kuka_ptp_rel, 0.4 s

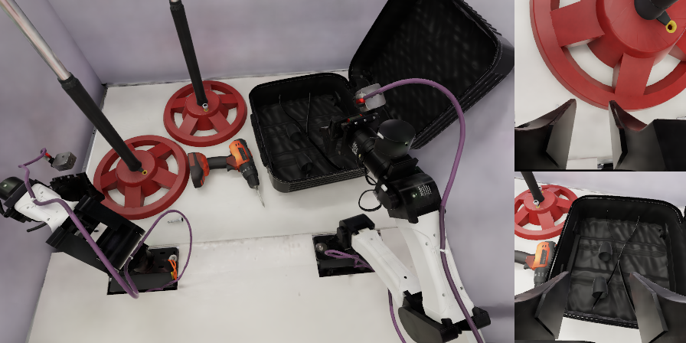R joints 13 30 55 -37 -3 0, 212 -244 331, 94 27 -20, 28 -96 0, 67. L joints 60 64 43 -50 40 48, 179 438 114, 69 -11 -72, 2 -98 18, 37. Camera -200 -33 870, 49 -2 -87, -7 -100 -2

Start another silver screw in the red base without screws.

R: GRIP(67.9)
L: PTP_REL {A1 -2.24, A2 7.57, A3 -0.69, A4 2.21, A5 -18.81, A6 -7.19}
L: GRIP(35.6)
